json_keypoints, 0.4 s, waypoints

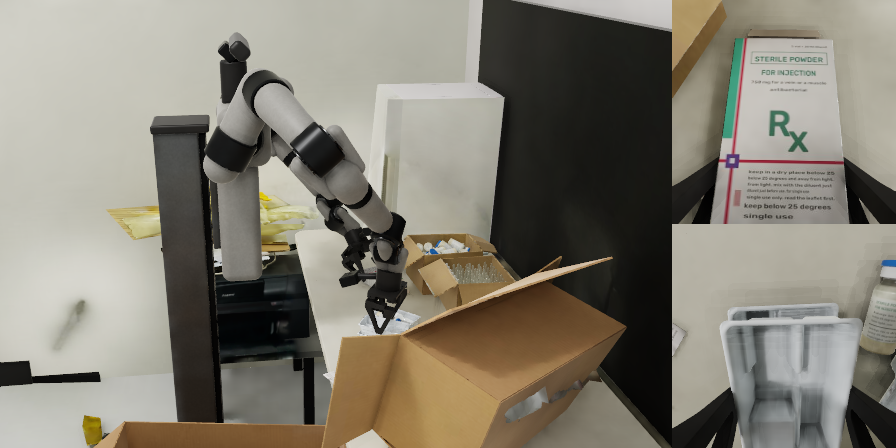R 289 -224 59, -9 0 -100, 49 87 -4, 63. L 341 135 20, 31 -68 -67, -91 -42 1, 70. Camera -59 -1743 866, 15 93 -34, 99 -16 0
{"right": {"points": [299.3, -223.3, 178.6, 268.8, -259.5, 60.9, 309.3, -187.5, 57.3]}, "left": {"points": [304.0, 216.4, 99.8, 300.6, 116.4, 19.8, 381.8, 154.1, 19.4]}}

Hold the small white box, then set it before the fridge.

{"right": {"points": [299.5, -227.7, 198.8, 268.5, -262.6, 81.6, 306.9, -194.8, 77.2]}, "left": {"points": [303.8, 216.4, 99.7, 301.8, 117.0, 19.7, 380.5, 153.6, 19.4]}}
